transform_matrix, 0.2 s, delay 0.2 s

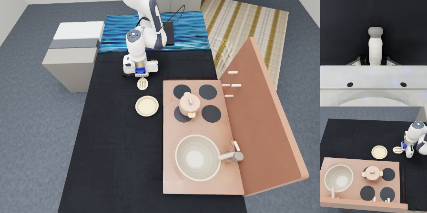R 321 -44 13, 1 0 -100, -3 100 0, 27. Camera 940 91 770, -46 -3 -89, 1 100 -4
matrix: -1.000 -0.030 0.008 0.321 -0.030 1.000 0.001 -0.044 -0.008 0.001 -1.000 0.013; gripper: 0.027

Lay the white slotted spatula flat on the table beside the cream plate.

matrix: -0.999 -0.032 0.009 0.322 -0.032 0.999 0.001 -0.043 -0.009 0.001 -1.000 0.013; gripper: 0.011
